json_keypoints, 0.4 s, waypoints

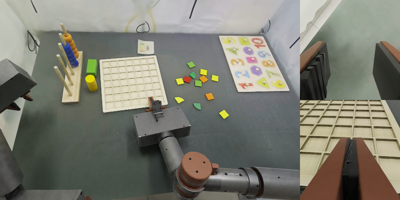R 469 89 35, 91 15 -38, 16 -99 1, 0. L 462 459 84, 27 2 -96, 62 -76 16, 32. Camera 205 163 564, 46 -12 -88, -8 -99 9
{"right": {"points": [359.8, 71.1, 81.3, 467.6, 99.0, 35.4, 470.9, 79.3, 35.5]}, "left": {"points": [429.0, 456.9, 199.3, 477.7, 439.0, 88.1, 445.5, 478.4, 79.6]}}

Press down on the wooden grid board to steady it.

{"right": {"points": [360.3, 70.8, 77.2, 467.9, 98.9, 31.2, 471.3, 79.2, 31.4]}, "left": {"points": [428.7, 456.2, 199.1, 477.5, 438.2, 87.9, 445.5, 477.7, 79.5]}}
